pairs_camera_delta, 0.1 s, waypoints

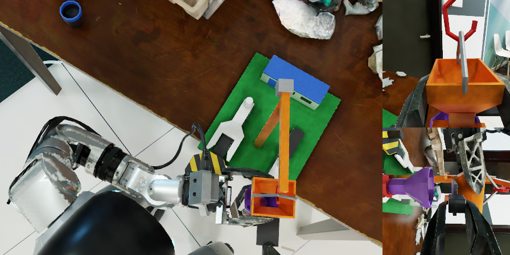R 129 200 790, -30 -93 23, 0 -24 -97, 16. L 120 112 777, 97 2 -26, -8 97 -24, 60. Camera 987, 0 -24 -97

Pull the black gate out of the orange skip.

R: position x=+0 y=+0 z=+0 rotation rx=+0.0 ry=+0.0 rz=-0.6 grip=-16 | L: position x=+0 y=-5 z=+2 rotation rx=-0.1 ry=-0.4 rz=-1.4 grip=-41
